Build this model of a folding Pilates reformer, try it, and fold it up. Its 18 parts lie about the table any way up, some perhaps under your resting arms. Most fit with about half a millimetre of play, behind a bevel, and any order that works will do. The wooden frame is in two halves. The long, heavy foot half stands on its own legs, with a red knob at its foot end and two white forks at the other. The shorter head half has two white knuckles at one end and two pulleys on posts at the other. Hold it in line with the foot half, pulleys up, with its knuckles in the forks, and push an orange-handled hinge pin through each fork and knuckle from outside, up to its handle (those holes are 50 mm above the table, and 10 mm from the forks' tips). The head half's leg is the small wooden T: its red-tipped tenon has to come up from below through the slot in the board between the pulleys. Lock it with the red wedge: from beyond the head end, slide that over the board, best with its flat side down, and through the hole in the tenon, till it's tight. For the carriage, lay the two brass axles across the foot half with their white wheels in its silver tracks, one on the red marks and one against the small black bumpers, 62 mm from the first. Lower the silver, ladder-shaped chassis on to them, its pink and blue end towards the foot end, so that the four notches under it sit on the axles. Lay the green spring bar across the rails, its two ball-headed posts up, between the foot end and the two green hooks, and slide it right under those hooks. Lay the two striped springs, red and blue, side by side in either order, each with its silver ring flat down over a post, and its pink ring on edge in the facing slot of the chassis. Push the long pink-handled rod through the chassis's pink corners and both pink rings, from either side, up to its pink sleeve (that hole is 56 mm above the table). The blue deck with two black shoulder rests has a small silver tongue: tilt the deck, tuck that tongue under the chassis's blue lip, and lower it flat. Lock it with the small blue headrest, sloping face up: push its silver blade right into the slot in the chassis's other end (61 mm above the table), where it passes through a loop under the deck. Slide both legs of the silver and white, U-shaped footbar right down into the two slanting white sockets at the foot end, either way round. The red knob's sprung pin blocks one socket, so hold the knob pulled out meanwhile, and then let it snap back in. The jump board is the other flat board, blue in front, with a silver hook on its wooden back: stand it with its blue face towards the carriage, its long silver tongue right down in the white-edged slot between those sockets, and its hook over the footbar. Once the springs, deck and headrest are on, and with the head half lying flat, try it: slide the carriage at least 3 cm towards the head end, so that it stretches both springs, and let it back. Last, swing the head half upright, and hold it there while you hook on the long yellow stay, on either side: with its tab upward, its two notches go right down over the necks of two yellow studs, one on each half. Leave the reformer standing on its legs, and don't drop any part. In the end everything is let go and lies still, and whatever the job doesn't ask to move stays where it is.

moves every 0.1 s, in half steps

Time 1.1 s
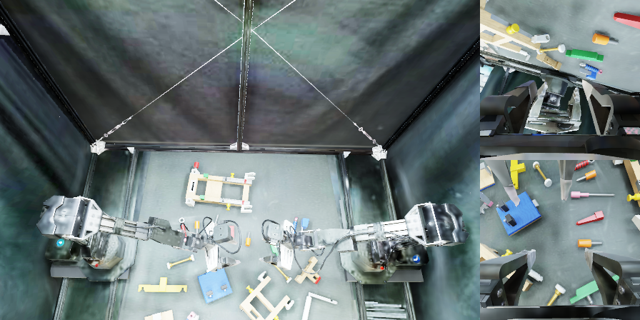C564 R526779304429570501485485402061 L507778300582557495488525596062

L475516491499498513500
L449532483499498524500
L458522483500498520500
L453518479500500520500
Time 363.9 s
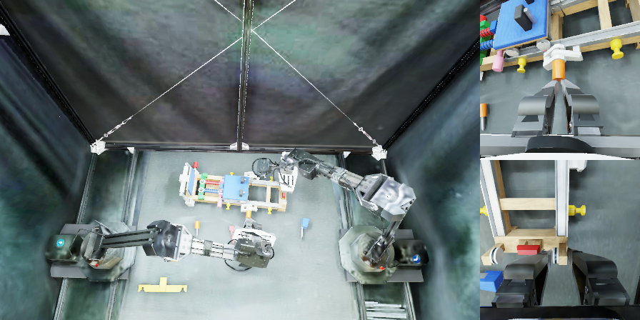C564 R551792369499600500490500400017 L516798335481568571593535492002

L501498496
L501498490
L500500483
L503488472
L507476462
L513466451
L516466442
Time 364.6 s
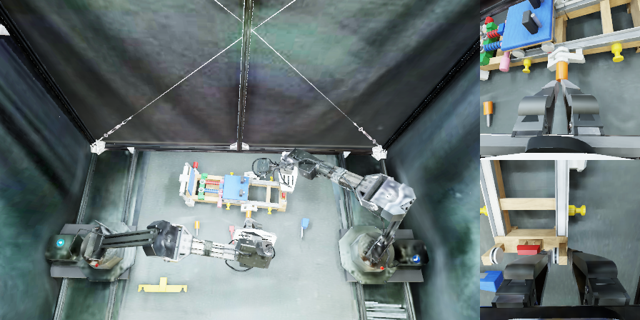C564 R551792369499600500490500400017 L516794334479568571593535495002

L514476446497506497500
L510490459499506499500
L509496469
L507496473
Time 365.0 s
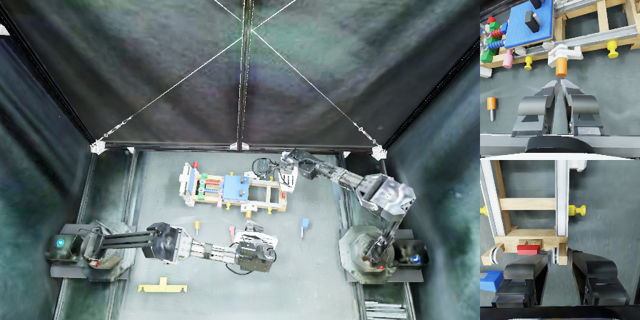C564 R551792369499600500490500400017 L516792331479568571593535494002

L507496470
L510496470
L506498475
L503500483
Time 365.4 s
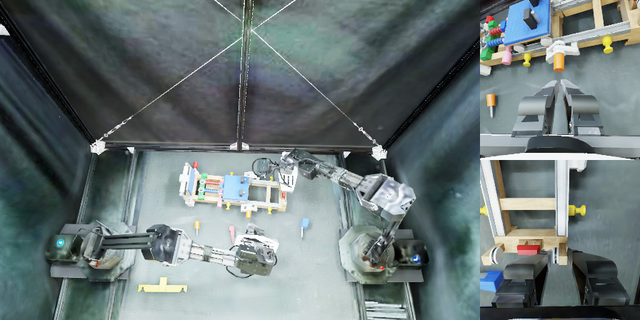C564 R551792369499600500490500400017 L517792328481568571594534492002

L500502494
hold
hold
hold
R500500500500500500516
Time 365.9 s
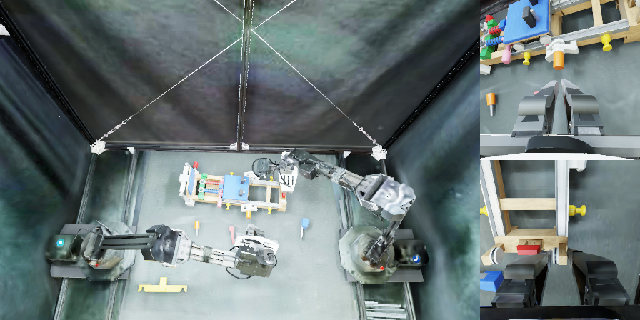C564 R551792369498600500490500400018 L517792328481568571594534492002

R501500499499500501516
R500500500500498500511
hold
R504500504
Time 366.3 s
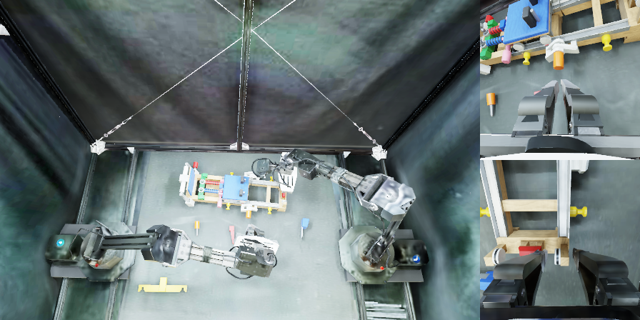C564 R551792368498600500490500400031 L517792328481568571594534492002

R503500503
hold
R503500503
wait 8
R501488501 L476498513486498497500
R500476500 L452498525473496493500
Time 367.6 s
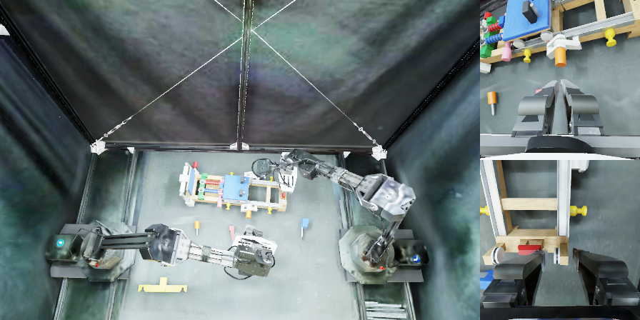C564 R551792368499600500491499400031 L515793328481571567593535490002

R500456500 L435488531465492487500
R494438503 L424490531463490486500
R493450504 L445494518475492489500
R487442493506496506500 L445498507477492489538
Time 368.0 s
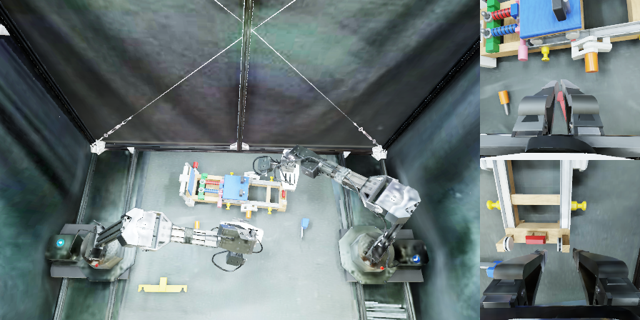C564 R552786368499600499492499400031 L503792332483584552596526489008

R482430482510492507500 L438504500475490489538
R479424476510490507500 L441500500476490487524
R476426465510488510500 L436502504477488489506
R476426459510486513500 L432506500479488487500
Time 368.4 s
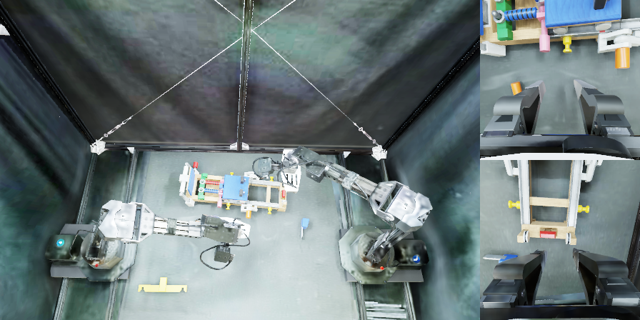C564 R550774363495600504498504400031 L492792332487591539598518491038

R476430456511484514500 L431506496479486487500
R480438452511484511500 L428510490477484486500
R486444452510484510500 L424512489477482486500
R490454456507486507500 L432514489479484487500
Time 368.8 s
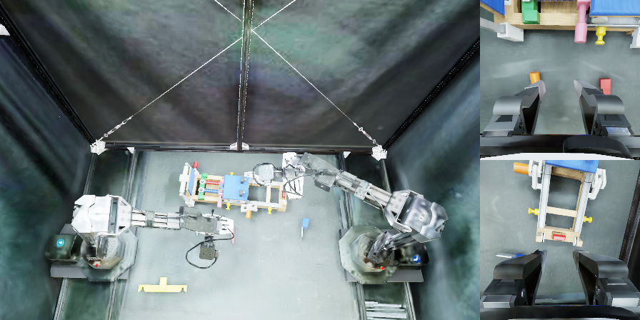C564 R546763355487599510507510401031 L480792331493596527600508497039

R494466469504490507500 L442516490483486489500
R499476476503494506500 L452518491486488492500
R497482480501496504500 L459518493489490492500
R496486482503496503500 L466518494492490494500
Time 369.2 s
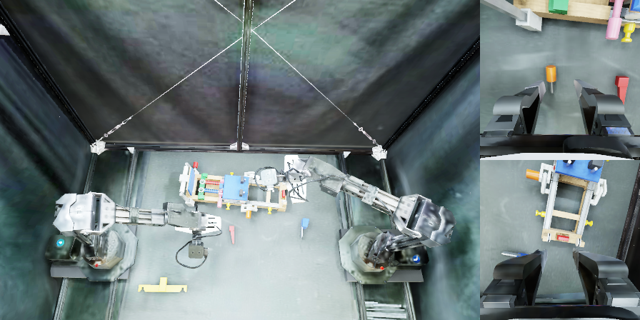C564 R546759351484598511511513402031 L471794329498598519600501503039

R497490486 L475516494492492497500
R499494490 L483520497494494500500
R499498496 L490522499
L493526501
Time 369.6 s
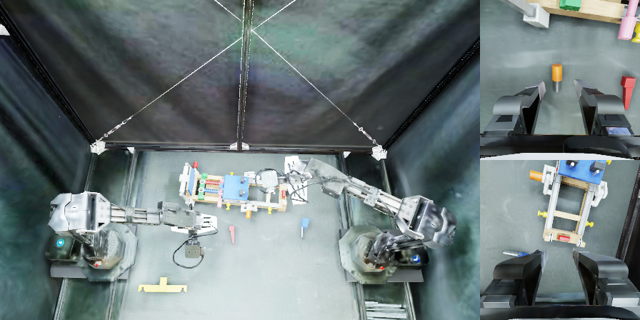C564 R546758350483598512512514402031 L469795329500599517600500505039

L494528500
R497500497 L494530503
L493526501
L494520503
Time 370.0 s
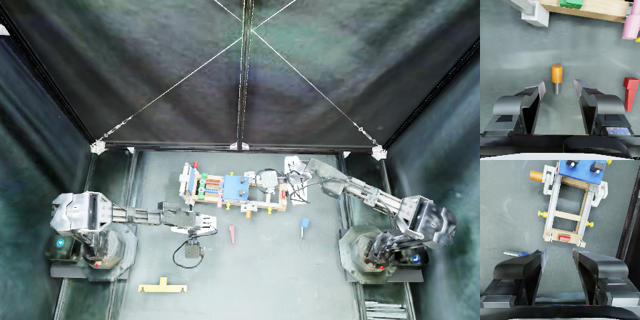C564 R546758350483598512512514402031 L469798329500599517600499505039

L494518500
L496514501
L496514501
L494514500
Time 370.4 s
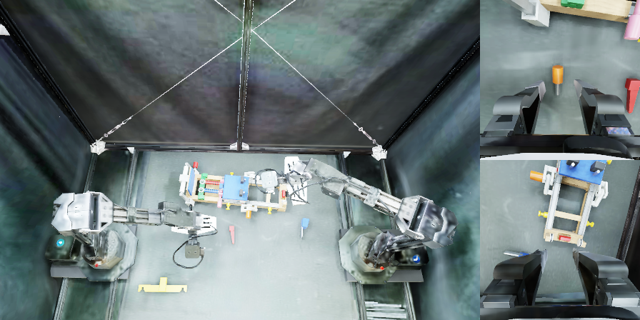C564 R546758350483598512512514402031 L469798329499599517600500505039

L497510500
L499506499
hold
hold
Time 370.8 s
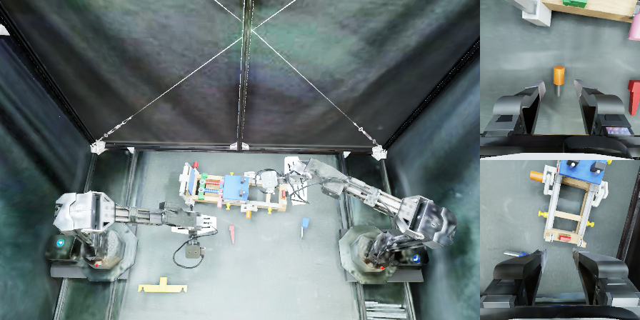C564 R546758350483598512512514402031 L469799329498599517600501506039

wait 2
L500520503
L500536506
L500540508
L499536507
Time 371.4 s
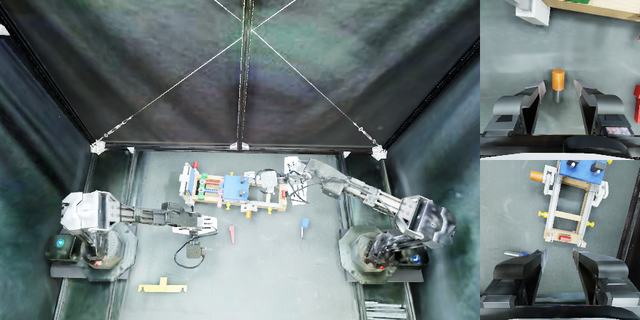C564 R546758350483598512512514402031 L469805330498599516600501506039

L497524506
L497514503
L499508501
hold
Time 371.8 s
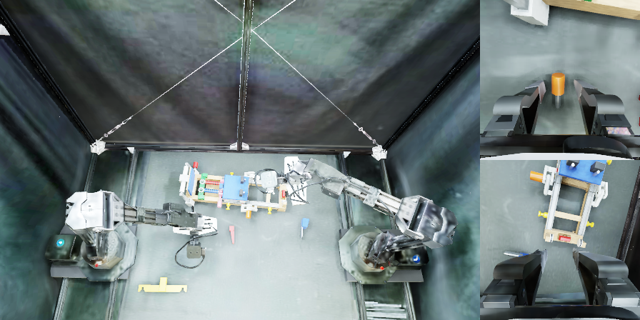C564 R546758350483598512512514402031 L469807330498599516600501506039

hold
hold
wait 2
L499498501499500499468
L500500500499500499468
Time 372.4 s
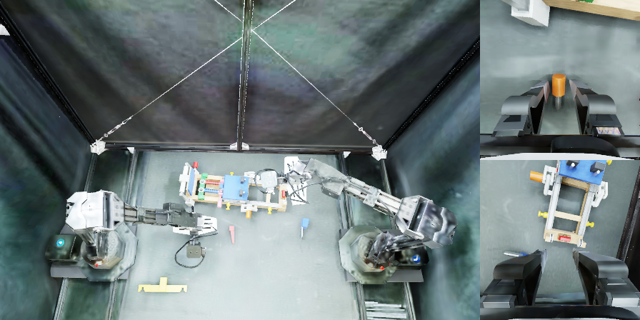C564 R546758350483598512512514402031 L468808331498599516600501507021

L499500499499500499480
L501498499500502500491
L501498499500500500492
L501498499500500500492
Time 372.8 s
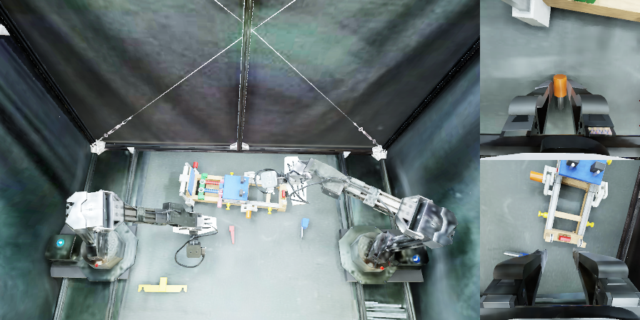C564 R546758350483598512512514402031 L468808331498599516600501507016

hold
hold
L501490499
L501482499
L504468501
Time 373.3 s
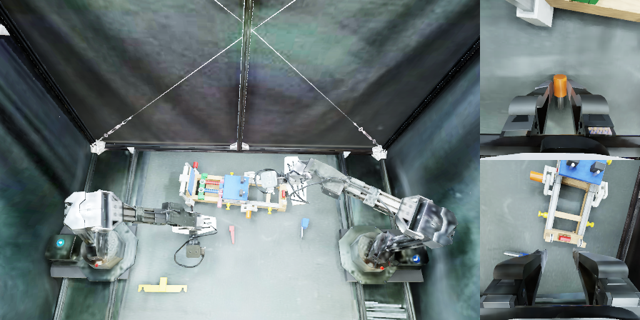C564 R546758350483598512512514402031 L468806331498599516600501507016

L506458500
L508450500
L507450501
L508466500
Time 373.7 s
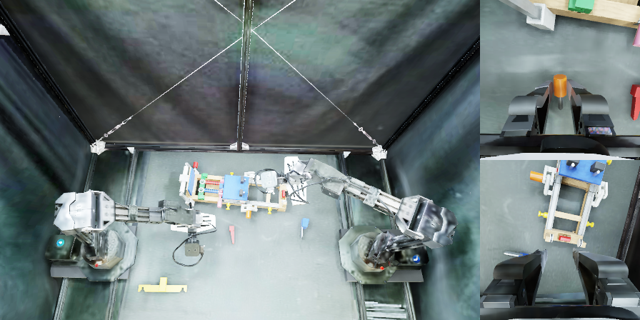C564 R546758350483598512512514402031 L467799331497599516600502507016

L510480501
L510490501
L508494500
L508494500
L507494501
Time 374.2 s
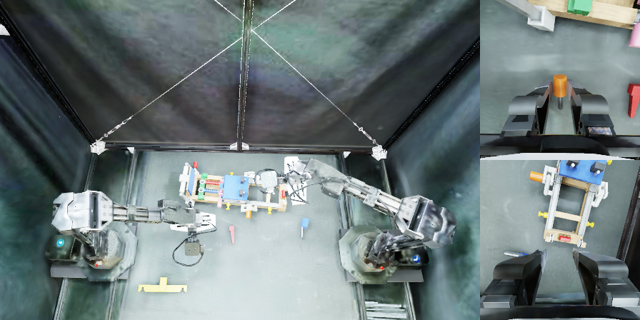C564 R546758350483598512512514402031 L468798331498599516600501507016

L507494501
L504498499
hold
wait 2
R516500524500508500500 L511474506497500497490
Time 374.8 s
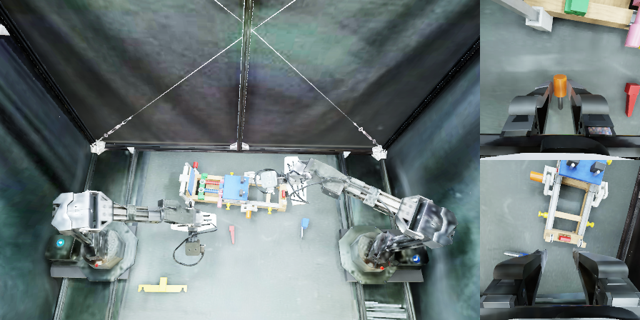C564 R546758350483598512512514402031 L469797331499599516600500507016

R534498551500518500500 L523450514492500494490
R537498554500520500500 L520450517492498494490
R542500559500522500500 L523446523490496493490
R544500555500522500500 L530440524489498492490
